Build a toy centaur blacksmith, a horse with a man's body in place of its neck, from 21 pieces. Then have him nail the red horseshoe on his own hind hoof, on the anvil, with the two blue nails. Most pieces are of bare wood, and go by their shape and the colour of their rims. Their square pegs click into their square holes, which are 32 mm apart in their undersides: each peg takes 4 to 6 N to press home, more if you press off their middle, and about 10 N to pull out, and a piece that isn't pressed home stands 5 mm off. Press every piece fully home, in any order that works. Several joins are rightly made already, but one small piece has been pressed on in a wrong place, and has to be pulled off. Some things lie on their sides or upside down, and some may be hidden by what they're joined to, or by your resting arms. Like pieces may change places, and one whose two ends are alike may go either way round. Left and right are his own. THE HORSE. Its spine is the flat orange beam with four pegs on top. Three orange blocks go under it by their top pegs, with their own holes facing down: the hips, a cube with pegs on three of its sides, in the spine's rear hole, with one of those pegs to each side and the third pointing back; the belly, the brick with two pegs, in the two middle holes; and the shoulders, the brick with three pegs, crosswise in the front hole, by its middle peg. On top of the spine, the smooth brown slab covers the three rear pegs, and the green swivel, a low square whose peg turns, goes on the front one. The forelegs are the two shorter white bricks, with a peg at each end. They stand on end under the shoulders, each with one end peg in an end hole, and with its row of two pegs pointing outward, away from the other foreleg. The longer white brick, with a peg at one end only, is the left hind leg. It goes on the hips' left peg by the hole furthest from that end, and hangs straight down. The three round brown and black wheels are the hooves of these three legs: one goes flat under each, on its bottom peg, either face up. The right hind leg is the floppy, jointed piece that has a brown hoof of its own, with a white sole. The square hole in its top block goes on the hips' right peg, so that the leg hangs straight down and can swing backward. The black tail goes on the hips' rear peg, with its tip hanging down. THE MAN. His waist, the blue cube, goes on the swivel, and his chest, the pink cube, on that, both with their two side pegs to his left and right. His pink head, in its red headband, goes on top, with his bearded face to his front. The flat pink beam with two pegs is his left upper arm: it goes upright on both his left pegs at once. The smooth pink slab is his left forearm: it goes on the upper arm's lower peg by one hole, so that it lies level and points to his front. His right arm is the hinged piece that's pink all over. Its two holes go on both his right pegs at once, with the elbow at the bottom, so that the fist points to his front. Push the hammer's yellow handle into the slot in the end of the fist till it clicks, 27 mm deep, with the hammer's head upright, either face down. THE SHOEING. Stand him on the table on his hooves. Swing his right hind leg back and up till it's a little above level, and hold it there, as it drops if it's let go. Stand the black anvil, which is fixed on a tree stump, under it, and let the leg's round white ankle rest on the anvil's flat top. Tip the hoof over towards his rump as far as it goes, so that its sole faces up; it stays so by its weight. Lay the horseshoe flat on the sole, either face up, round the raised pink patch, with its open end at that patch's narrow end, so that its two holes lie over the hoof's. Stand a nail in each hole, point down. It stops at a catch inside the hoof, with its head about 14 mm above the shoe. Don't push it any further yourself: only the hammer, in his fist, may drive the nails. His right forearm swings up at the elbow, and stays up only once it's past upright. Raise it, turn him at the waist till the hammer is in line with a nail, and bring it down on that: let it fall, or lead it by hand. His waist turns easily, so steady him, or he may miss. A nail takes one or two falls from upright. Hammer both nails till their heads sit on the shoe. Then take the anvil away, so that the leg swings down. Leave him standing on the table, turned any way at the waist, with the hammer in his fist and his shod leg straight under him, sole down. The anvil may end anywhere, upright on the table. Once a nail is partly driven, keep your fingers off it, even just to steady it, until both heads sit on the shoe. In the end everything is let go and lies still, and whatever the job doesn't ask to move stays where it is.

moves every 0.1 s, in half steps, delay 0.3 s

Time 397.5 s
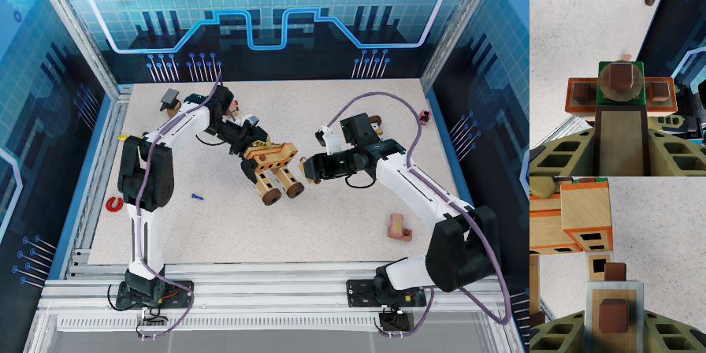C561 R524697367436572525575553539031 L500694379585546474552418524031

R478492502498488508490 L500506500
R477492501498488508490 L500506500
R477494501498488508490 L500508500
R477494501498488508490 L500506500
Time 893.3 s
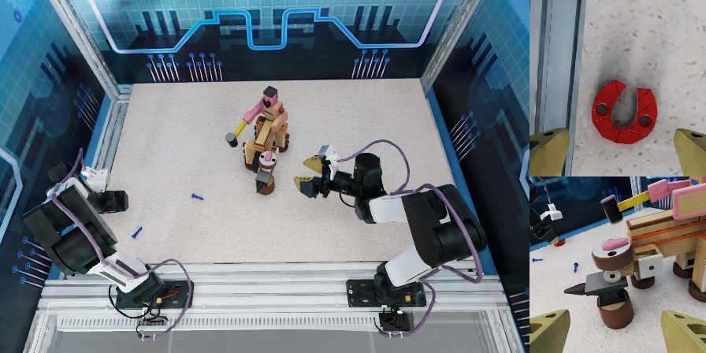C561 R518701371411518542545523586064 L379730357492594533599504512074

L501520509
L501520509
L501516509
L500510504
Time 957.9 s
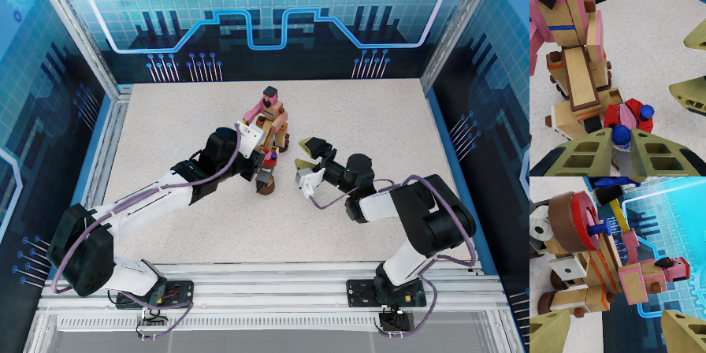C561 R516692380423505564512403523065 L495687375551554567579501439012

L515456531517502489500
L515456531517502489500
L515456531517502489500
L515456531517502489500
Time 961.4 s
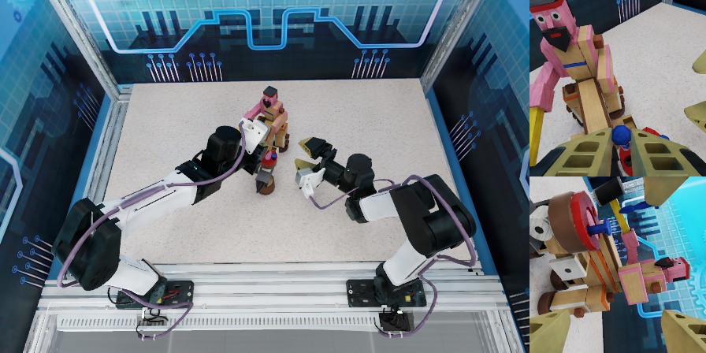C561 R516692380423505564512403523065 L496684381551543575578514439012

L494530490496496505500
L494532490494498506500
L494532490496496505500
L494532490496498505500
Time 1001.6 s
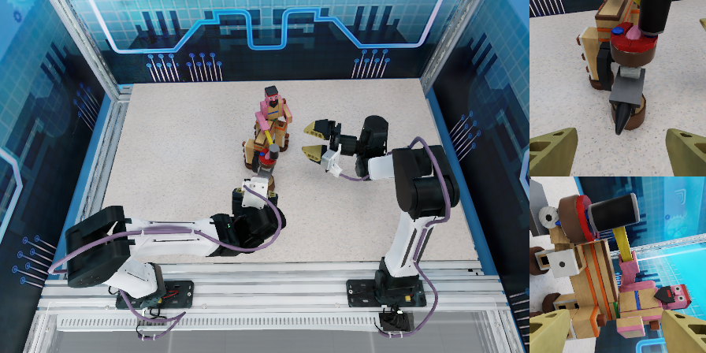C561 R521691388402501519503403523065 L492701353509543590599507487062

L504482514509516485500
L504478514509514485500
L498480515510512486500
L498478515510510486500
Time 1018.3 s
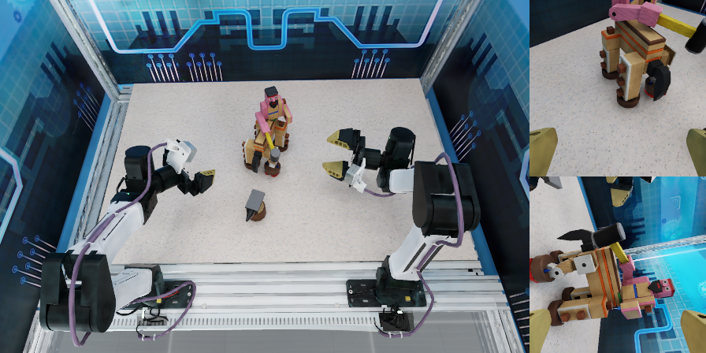C561 R535690376402501519503403522093 L455693373565537567571501430091

L508482490502528492500
L502480496502526492500
L501482494500526493500
L502482496499526491500
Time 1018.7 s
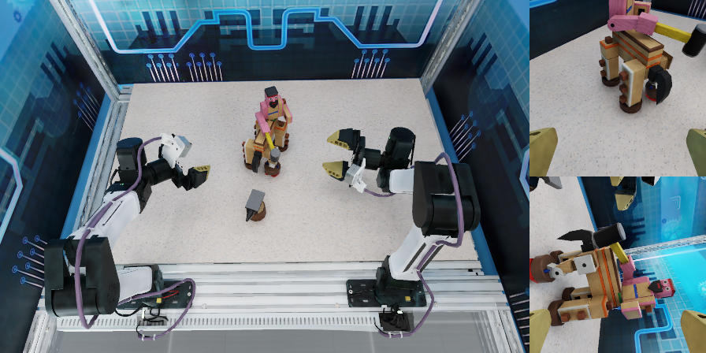C561 R535690376402501519503403522093 L453691375571534562565504424091

L504482495499526491500
L507486488498524489500
L511486484498520489500
L513486482498518489500
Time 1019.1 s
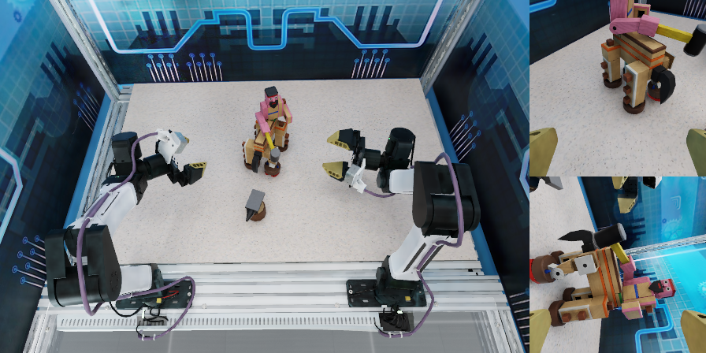C561 R535691376402501519503403522093 L451690377573533560562505421091

L512484485496516491500
L512486485496516491500
L510484486496516491500
L510484486498516489500
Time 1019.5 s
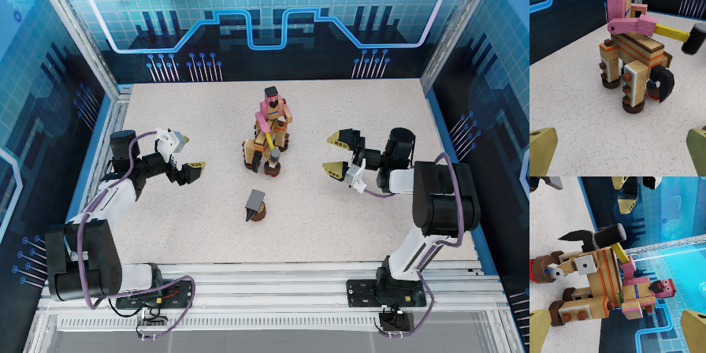C561 R535691376402501519503403522093 L451690377575533558559506420091

L511484488498514489500
L511484488498514489500
L511484488498514489500
L511484488498514489500
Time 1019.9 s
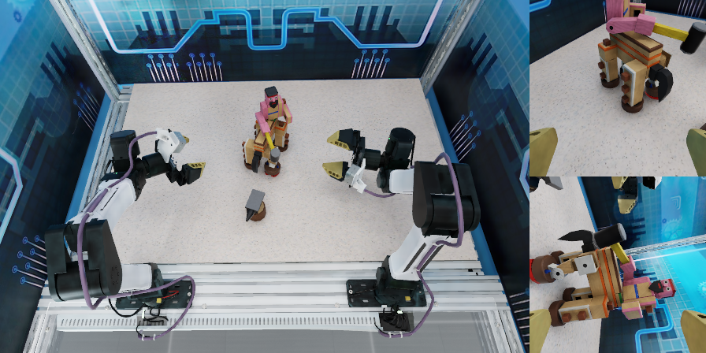C561 R535691376402501519503403522093 L451690377575533557559505419091

L511484488498514489500
L511484488498514489500
L510486489496514491500
L508490490497512492500
L507494488498508494500
L507498488498506497500
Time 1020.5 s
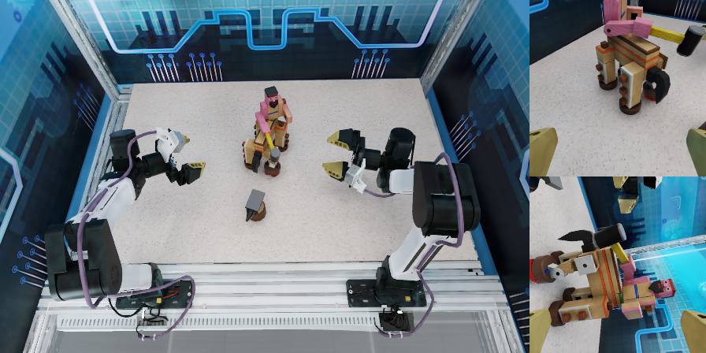C561 R535691376402501519503403522093 L452689377577532556557504418091

L505498490498506497500
L505498490498506497500
L505498492500506496500
L505496492500506496500
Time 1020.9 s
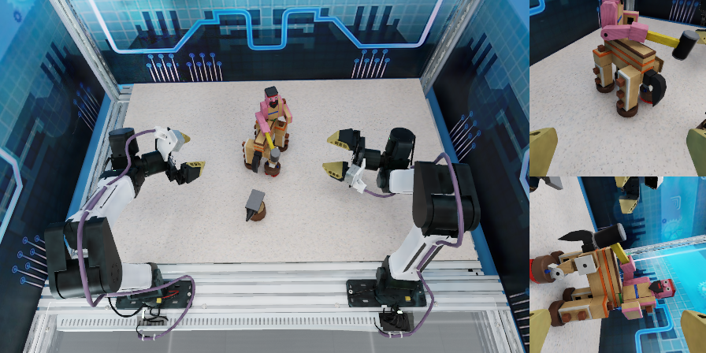C561 R535691376402501519503403522093 L452688377578531554556503417091

L505496492
L505498492
L503498493
L503498493
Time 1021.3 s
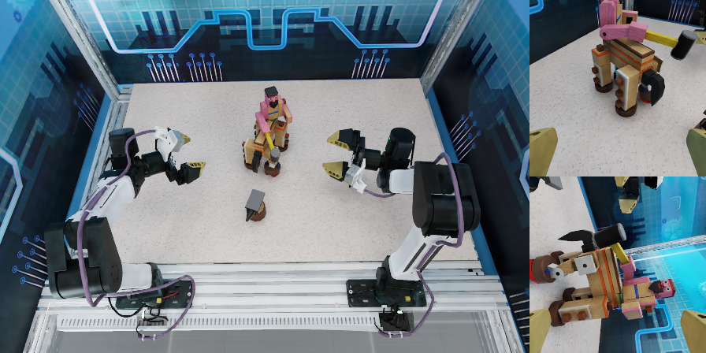C561 R535691376402501519503403522093 L452688376578531554556503417091

L505498492
L506498494
L506498494
L506498494
L506498494
L506498494
L504498495
L504498495
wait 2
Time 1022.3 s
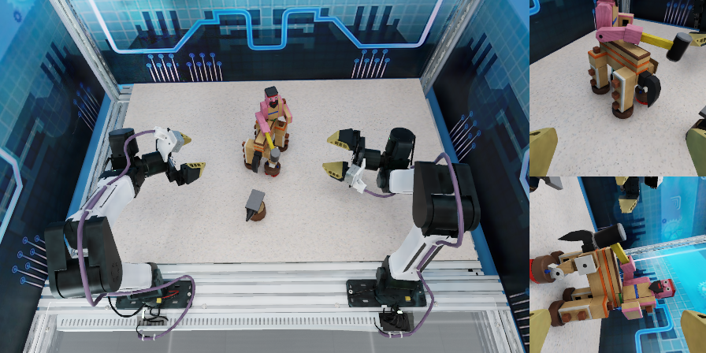C561 R535691376402501519503403522093 L452688376580530552554502416091

done
